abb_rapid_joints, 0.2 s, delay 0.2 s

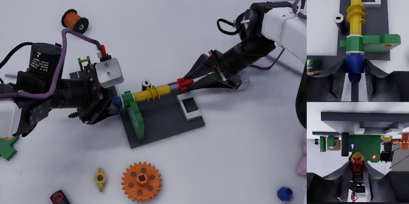R joints 6 136 106 -72 -45 71, 389 -115 79, -22 69 -69, -94 -33 -3, 20. L joints -23 95 48 7 41 29, 327 63 88, 28 -82 -49, -95 -32 0, 30. Camera 3 12 706, 47 -5 -88, -1 -100 5
T_ROB_R: MoveAbsJ [6.2,136.3,106.2,-71.9,-45.2,71.4], vmax, fine, tool0;
T_ROB_R: g_MoveTo 19.8;
T_ROB_L: MoveAbsJ [-23.2,95.2,47.6,7.0,40.5,28.7], vmax, fine, tool0;
T_ROB_L: g_MoveTo 30.0;

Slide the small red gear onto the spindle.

T_ROB_R: MoveAbsJ [5.5,135.3,105.1,-70.5,-44.5,71.3], vmax, fine, tool0;
T_ROB_R: g_MoveTo 0.0;
T_ROB_L: MoveAbsJ [-23.6,95.6,47.9,7.3,40.2,28.3], vmax, fine, tool0;
T_ROB_L: g_MoveTo 0.0;
